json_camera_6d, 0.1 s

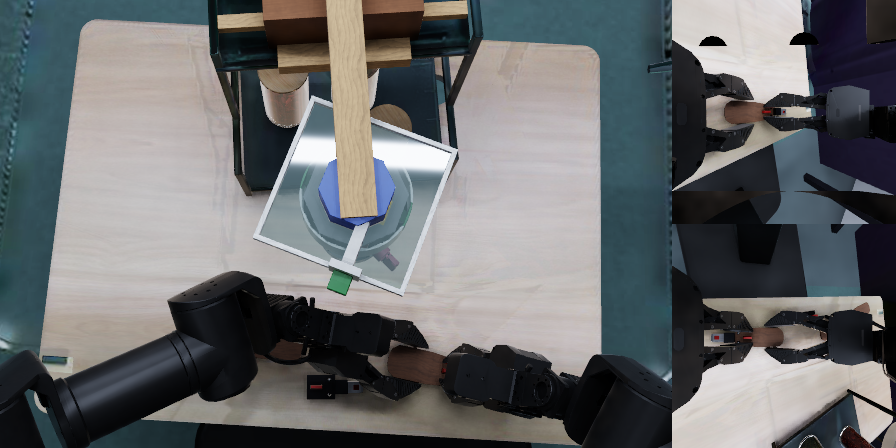R 164 207 1162, -40 9 91, 22 -96 19, 22. L 109 196 1172, 70 29 65, -21 96 -19, 50. Camera 1206, 0 -20 -98
{"right": {"position": [0.164, 0.207, 1.162], "rotation": [-0.890, -0.274, -0.363, 0.218, -0.958, 0.188], "gripper": 0.022}, "left": {"position": [0.109, 0.196, 1.172], "rotation": [0.679, 0.001, -0.734, -0.211, 0.958, -0.194], "gripper": 0.050}}

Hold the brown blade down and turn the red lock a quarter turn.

{"right": {"position": [0.164, 0.207, 1.162], "rotation": [-0.891, -0.271, -0.364, 0.215, -0.958, 0.189], "gripper": 0.005}, "left": {"position": [0.109, 0.196, 1.172], "rotation": [0.680, 0.000, -0.733, -0.210, 0.958, -0.195], "gripper": 0.048}}
